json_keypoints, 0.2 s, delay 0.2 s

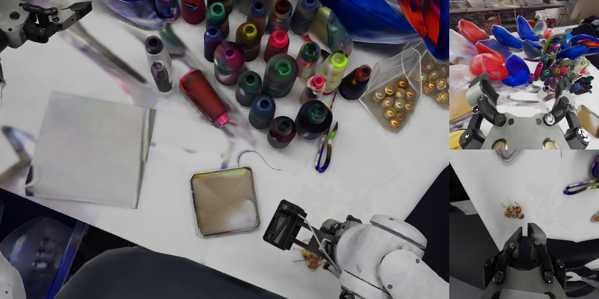R 273 -168 88, 9 12 -99, 99 -11 8, 9. L 462 336 321, 93 -28 -25, -28 -96 3, 120. Camera 199 -6 1025, 16 6 -98, 34 -94 0
{"right": {"points": [262.2, -181.9, 206.7, 258.9, -165.9, 86.9, 287.8, -169.2, 89.2]}, "left": {"points": [350.3, 369.9, 351.3, 441.9, 269.1, 323.5, 481.2, 403.6, 318.8]}}

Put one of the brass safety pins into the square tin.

{"right": {"points": [246.9, -157.9, 171.5, 233.3, -159.7, 51.4, 261.9, -156.9, 51.6]}}
